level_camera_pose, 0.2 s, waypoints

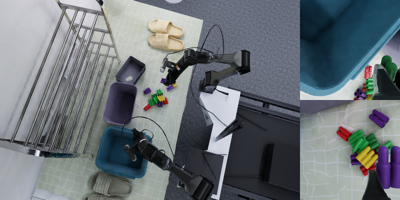R 101 1120 411, -41 89 -22, 26 35 90, 41. L -64 1117 98, -28 88 38, -51 -47 72, 14. Camera 1309, 0 97 26, 100 0 0
R525780353459589478526535590041 L484779275472588538449453572014

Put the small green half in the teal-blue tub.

R532786372462592493547525585000 L476794264481597515426475562000
